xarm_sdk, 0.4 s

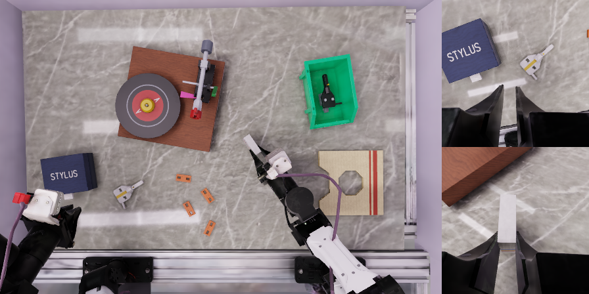R 346 -88 65, 79 54 -29, 56 -83 -1, 18. L 216 344 192, 62 -13 -77, -21 -98 0, 14. Camera 359 1 856, 0 1 -100, 0 -100 -1
right.set_servo_cartesian([346.4, -88.2, 64.6, -177.1, -73.1, 31.4])
right.set_gripper_position(177)
left.set_servo_cartesian([215.6, 343.9, 192.0, 179.9, -39.7, -11.9])
left.set_gripper_position(143)

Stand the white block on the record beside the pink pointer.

right.set_servo_cartesian([349.7, -85.3, 75.4, -178.6, -74.9, 33.3])
right.set_gripper_position(0)
left.set_servo_cartesian([215.7, 343.9, 192.0, 179.8, -39.8, -12.0])
left.set_gripper_position(144)
